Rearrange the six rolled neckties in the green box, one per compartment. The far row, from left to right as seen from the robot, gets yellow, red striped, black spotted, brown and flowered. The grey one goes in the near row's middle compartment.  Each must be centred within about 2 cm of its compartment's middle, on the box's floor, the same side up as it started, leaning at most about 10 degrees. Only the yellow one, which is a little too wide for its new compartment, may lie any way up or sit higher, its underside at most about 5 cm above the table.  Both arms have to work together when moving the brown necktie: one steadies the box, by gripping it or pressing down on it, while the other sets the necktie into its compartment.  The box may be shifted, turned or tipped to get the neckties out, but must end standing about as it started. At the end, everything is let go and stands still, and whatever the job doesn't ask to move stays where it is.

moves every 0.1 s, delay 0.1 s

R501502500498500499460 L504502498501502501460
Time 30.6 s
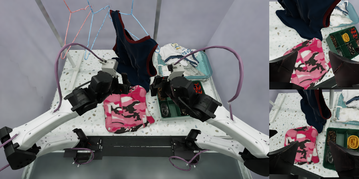C561 R532650336468542585595520526083 L487652340539543582592473470083

R502504501497500499460 L507504495501505501460
R503508502494500497460 L515508490503510503460
R504511502491501497488 L522510486505514504486
R506514504488501495492 L530509482507519505491
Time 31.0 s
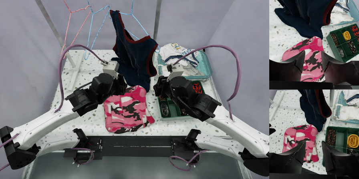C561 R533655336470549582595517525039 L490657336543545578590477464037

R507512504486501496500 L535507481509522504500
R507510504485501496500 L537506482510523504500
R507511502484501496500 L538507482511524504500
R506513501483500495500 L539507482511525504500
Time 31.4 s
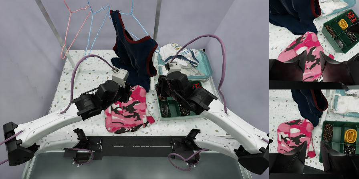C561 R535659338475561575597515520038 L498661330554545571583484447037

R507515500483500495500 L539506481511525504500
R508515501483501495500 L540505481511525503500
R508515500483501495500 L540506480511525503500
R508514501483500494500 L540506479511525503500
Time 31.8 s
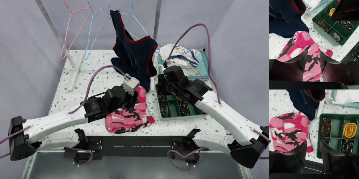C561 R538666338481575563598512516038 L508667324566545560570493429037

R508514501483500494500 L540507479511525503500
R509515501483500494500 L540506478511526503500
R509515500483499494500 L539506478511526502500
R509515500483499493500 L539506478510526502500
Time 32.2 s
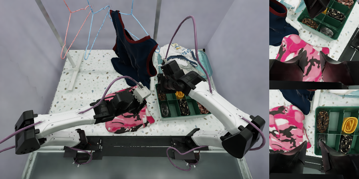C561 R541673339488587547599508512038 L518673317575548545550503413037

R509514501483499493500 L540505477510526502500
R509516501483499493500 L542504477510526502500
R510519501483499493500 L544500477510527501500
R510522500485499494500 L549496480510525498500
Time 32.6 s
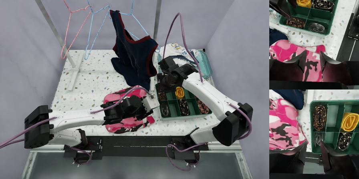C561 R543679340494594533599503510038 L525683310578555531530510405037

R509521499487499495500 L551491484510522495500
R506514499491499497500 L543488489508517493500
R504512499494499498500 L539488494507512493500
R503512499495499498500 L535485498506509492500
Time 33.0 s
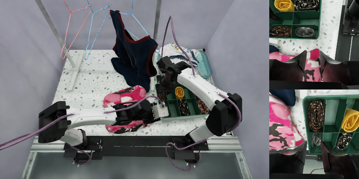C561 R545686341498597523600500509038 L534688306580557520514514402037

R503513499496499498500 L536484499505507491500
R504515500496499498500 L534485499505507491500
R504513500497499498500 L529484499504506492500
R503511500 L527482500504505492500
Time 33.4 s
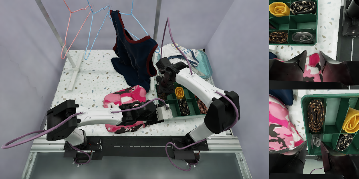C561 R545689340499598520600499509038 L539691306580557518511516402037

R502510500 L526480500503504491500
R502510500 L525481500503503491500
R502510500 L525483500503503492500
R502509500 L525484500503503492500
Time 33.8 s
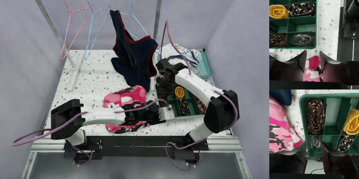C561 R545691340499598520600499509038 L542692306581556517510516402037

R502508500 L524482501503503492500
R502506500 L521480501503503492500
R502505500 L519478501503503492500
R502504500 L518477501503502492500
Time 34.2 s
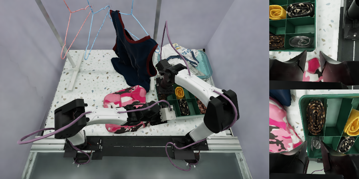C561 R545692341499598521600499509038 L543693306581556517510516402037

R502504499 L517477501503502492500
R503504499 L517478501503502492500
R502504499 L517478501503502492500
R503504499 L517478501503502492500
R503504499 L516479501503502492500
R503504499 L516479501503502492500
R503504499 L515481501503502493500
